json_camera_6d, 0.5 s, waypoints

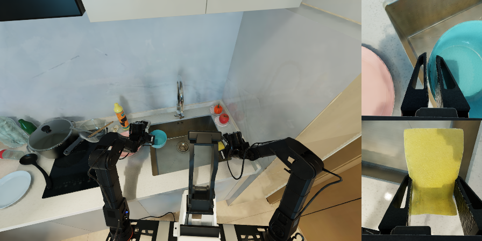R 241 178 887, -23 14 96, 91 -32 26, 42. L -189 92 947, 20 -12 97, 96 21 -17, 6. Camera 883, -1 -65 -76
{"right": {"position": [0.241, 0.178, 0.887], "rotation": [-0.346, -0.937, 0.051, 0.909, -0.321, 0.265], "gripper": 0.042}, "left": {"position": [-0.189, 0.092, 0.947], "rotation": [0.186, -0.969, -0.160, 0.961, 0.214, -0.175], "gripper": 0.006}}

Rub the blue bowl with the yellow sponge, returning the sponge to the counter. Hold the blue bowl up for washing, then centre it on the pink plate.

{"right": {"position": [0.279, 0.187, 0.895], "rotation": [-0.229, -0.972, 0.047, 0.960, -0.218, 0.174], "gripper": 0.000}, "left": {"position": [-0.259, 0.094, 0.945], "rotation": [0.088, -0.985, -0.147, 0.986, 0.107, -0.127], "gripper": 0.000}}
